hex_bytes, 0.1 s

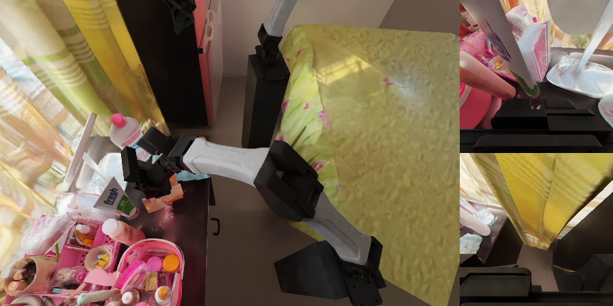R -167 486 729, -71 69 -16, -22 0 98, 74. L -228 686 219, -69 61 -40, -35 20 91, 2. Camera 714, 0 88 47, 100 0 0

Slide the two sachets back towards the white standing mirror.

8008008008008008000007CA7BE8037FF7E980CFFF
